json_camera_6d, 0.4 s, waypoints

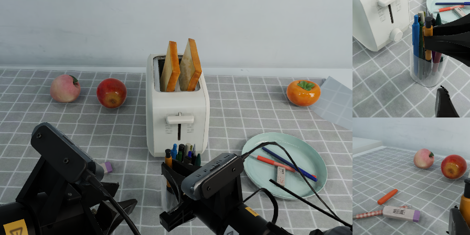R -8 83 478, -65 -44 62, 76 -40 51, 10. L -75 105 378, 53 1 85, 75 47 -47, 28. Camera 525, 3 -74 -67
{"right": {"position": [-0.008, 0.083, 0.478], "rotation": [-0.023, -0.805, -0.593, 0.759, -0.401, 0.514], "gripper": 0.010}, "left": {"position": [-0.075, 0.105, 0.378], "rotation": [0.401, -0.884, -0.240, 0.750, 0.467, -0.469], "gripper": 0.028}}

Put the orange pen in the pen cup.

{"right": {"position": [-0.004, 0.103, 0.491], "rotation": [-0.050, -0.813, -0.580, 0.759, -0.408, 0.507], "gripper": 0.006}, "left": {"position": [-0.075, 0.105, 0.378], "rotation": [0.401, -0.884, -0.240, 0.750, 0.467, -0.469], "gripper": 0.028}}
